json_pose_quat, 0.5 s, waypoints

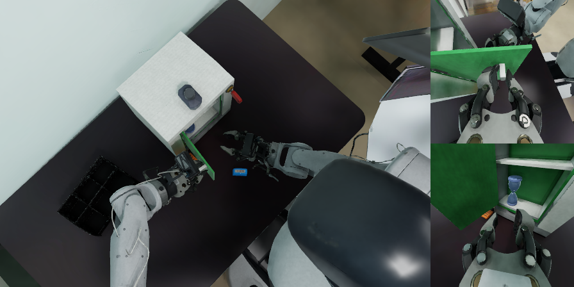R 409 -66 120, 87 49 -8, 49 -87 1, 35. L 382 56 210, -17 -85 -50, -98 20 0, 12. Camera 253 126 1334, 14 -13 -98, -70 -71 0
{"right": {"position": [0.409, -0.066, 0.120], "rotation": [0.170, -0.710, -0.188, -0.657], "gripper": 0.035}, "left": {"position": [0.382, 0.056, 0.210], "rotation": [0.387, 0.550, -0.669, 0.316], "gripper": 0.012}}

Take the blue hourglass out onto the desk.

{"right": {"position": [0.454, -0.062, 0.145], "rotation": [0.149, -0.706, -0.160, -0.674]}, "left": {"gripper": 0.000}}
